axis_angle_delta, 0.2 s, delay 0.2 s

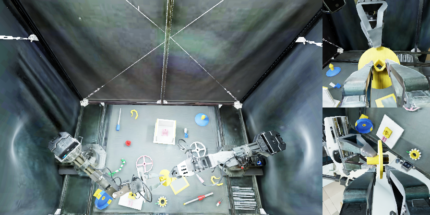R -127 -31 346, -14 69 -71, 23 -68 -70, 13. L -141 11 326, 25 -97 2, -97 -25 -6, 17. Camera -230 48 1236, 46 -3 -89, 0 -100 3

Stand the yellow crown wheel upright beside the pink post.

right position: -0.1 0.0 -0.2; rotation: -0.69 0.64 -0.33 0.2; gripper: 0.0
left position: 0.0 0.0 0.0; rotation: 0.05 0.64 -0.76 0.1; gripper: 0.3
